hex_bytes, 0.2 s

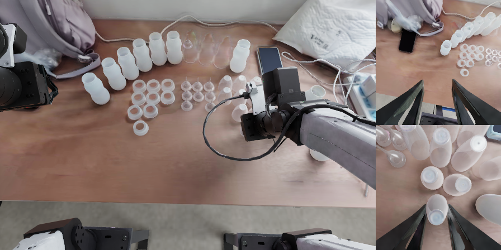R 173 527 250, -8 92 38, 98 0 21, 39. L -291 335 233, -9 86 50, 98 0 17, 52. Camera 564, 0 90 43, 100 1 0

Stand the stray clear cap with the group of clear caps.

80F8037F7803807807C7B800800800800800800760
